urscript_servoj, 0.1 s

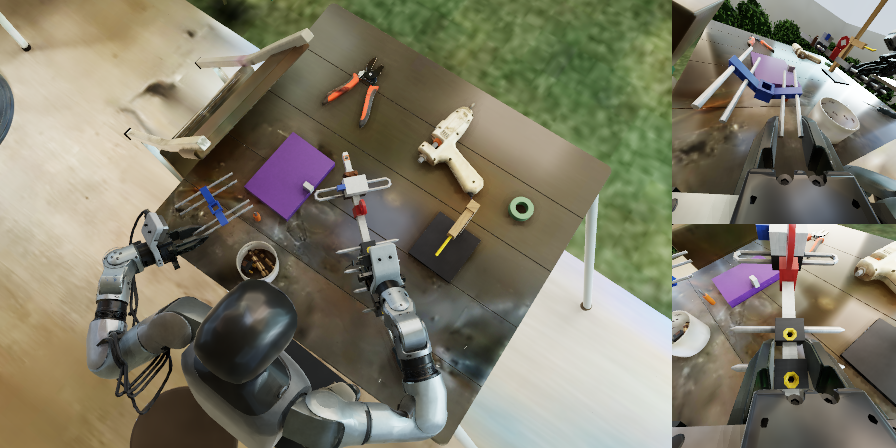R joints -58 -54 32 -19 77 52 2, 311 -25 91, 44 68 -59, 78 -62 -12, 30. L joints 40 30 47 -15 -55 16 -62, 139 289 64, 88 -41 -24, -33 -89 33, 24. Camera 51 -151 1237, 23 19 -96, 61 -79 -1
servoj([-1.0138, -0.9468, 0.5568, -0.3240, 1.3365, 0.9008, 0.0335]) # right
rq_move(161) # right
servoj([0.6958, 0.5252, 0.8237, -0.2606, -0.9600, 0.2766, -1.0835]) # left
rq_move(181) # left

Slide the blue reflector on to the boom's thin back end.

servoj([-1.0276, -0.9487, 0.5348, -0.3305, 1.3431, 0.8881, 0.0324]) # right
rq_move(255) # right
servoj([0.6070, 0.5635, 0.7870, -0.3640, -0.8426, 0.2288, -0.9419]) # left
rq_move(255) # left
